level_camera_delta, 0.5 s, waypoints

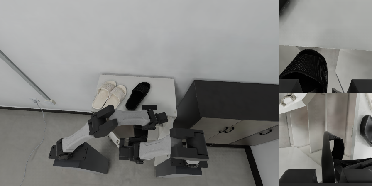R 51 874 219, -4 75 66, 5 -66 75, 8. L 77 932 296, -1 93 36, 100 1 0, 28. Camera 908, 2 85 52, 100 -2 0

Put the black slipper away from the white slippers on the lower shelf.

R500500500500501500492 L500437511503502499508
